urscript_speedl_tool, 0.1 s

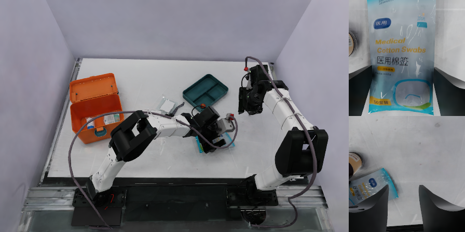R 333 795 521, 4 91 41, 100 -1 -7, 38. L 193 909 428, 63 77 11, 22 -4 -97, 83. Camera 940, 3 85 52, 100 -3 0

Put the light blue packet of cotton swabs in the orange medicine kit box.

speedl(in_tool([0.000, 0.000, 0.000, 0.00, 0.00, 0.00]), a=5) # right
rq_move(140) # right
speedl(in_tool([0.169, -0.011, -0.106, 0.06, 0.28, 0.06]), a=5) # left
rq_move(53) # left
